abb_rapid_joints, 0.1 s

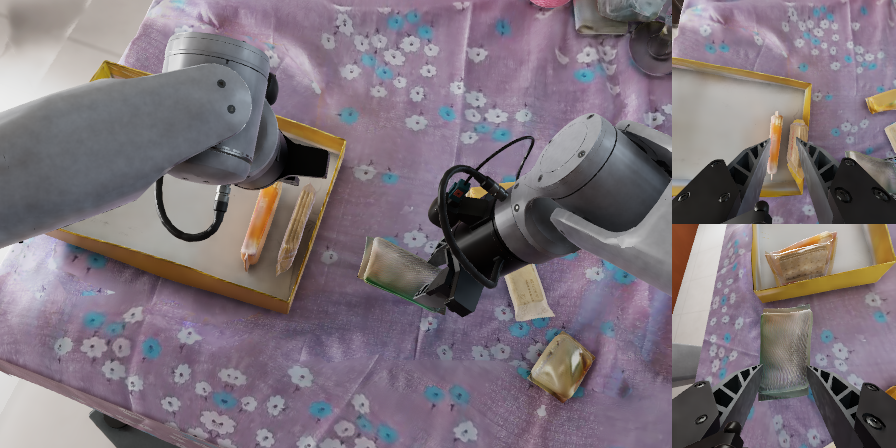R joints -11 -29 -16 -99 58 38 37, 360 -143 79, -4 47 -88, 89 -39 -25, 43. L joints 11 -59 3 -94 -145 32 64, 462 23 129, 27 -13 -95, -20 -98 8, 29. Camera 101 -4 859, 39 -5 -92, -3 -100 4
T_ROB_R: MoveAbsJ [-11.3,-29.2,-16.2,-99.0,57.9,38.0,37.4], vmax, fine, tool0;
T_ROB_R: g_MoveTo 43.0;
T_ROB_L: MoveAbsJ [10.8,-59.4,3.0,-93.6,-144.9,32.0,64.5], vmax, fine, tool0;
T_ROB_L: g_MoveTo 29.4;

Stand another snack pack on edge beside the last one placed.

T_ROB_R: MoveAbsJ [-12.1,-32.4,-13.6,-94.2,65.4,41.1,37.3], vmax, fine, tool0;
T_ROB_R: g_MoveTo 40.0;
T_ROB_L: MoveAbsJ [12.8,-55.1,0.5,-97.9,-145.3,24.6,61.9], vmax, fine, tool0;
T_ROB_L: g_MoveTo 29.6;
